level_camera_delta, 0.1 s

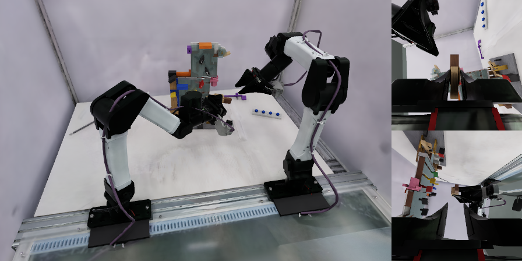R 177 459 816, -62 78 3, 16 17 -97, 40. L 96 506 807, 77 9 64, -20 97 10, 26. Camera 727, 0 63 77, 100 0 0

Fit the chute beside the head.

R500500500500500500499 L507478498507499494474
